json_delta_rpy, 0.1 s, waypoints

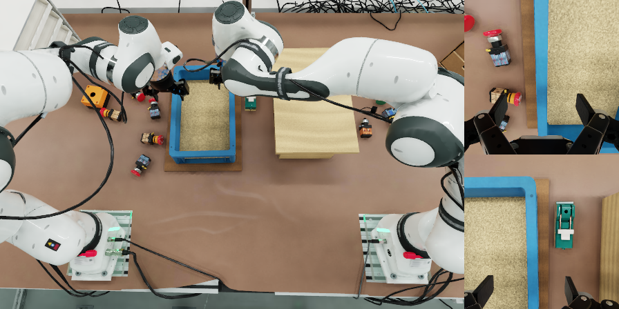R 481 48 189, 7 0 -100, -2 -100 0, 89. L 452 271 161, -1 0 -100, 1 -100 0, 89. Camera -44 33 1036, 31 2 -95, 0 -100 -2

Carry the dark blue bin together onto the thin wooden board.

{"right": {"position": {"x": -21.1, "y": 3.5, "z": -25.2}, "rotation": {"roll": 0.0, "pitch": 4.1, "yaw": 1.0}, "grip": 1.00}, "left": {"position": {"x": 0.7, "y": -1.1, "z": -3.6}, "rotation": {"roll": 0.0, "pitch": -0.8, "yaw": -0.5}, "grip": 1.00}}
